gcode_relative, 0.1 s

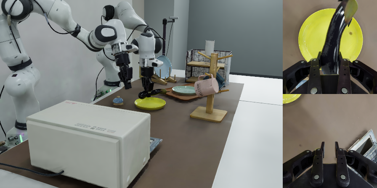R 413 -152 167, 32 -25 -91, 72 -56 41, 27. L 436 54 68, 1 2 -100, 68 -73 0, 38. Camera 999 -1325 537, -38 87 -30, 92 40 0

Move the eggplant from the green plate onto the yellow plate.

T1 G91 G1 X0.0 Y0.0 Z0.0 A0.0 B0.0 C0.0 S26.5
T2 G91 G1 X0.0 Y0.0 Z0.0 A0.0 B0.0 C0.0 S0.4
